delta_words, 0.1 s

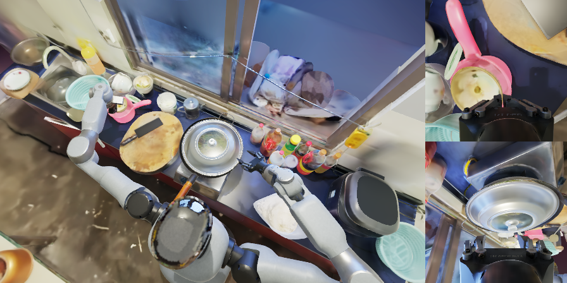R 144 972 378, -46 62 64, -80 1 -60, 61. L -617 1194 769, -17 95 27, -6 26 -96, 4. Camera 1365, 0 91 42, 100 0 0

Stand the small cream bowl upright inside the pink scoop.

R right 0 L left 8 down 24 away 8 tipaway 0 close 4
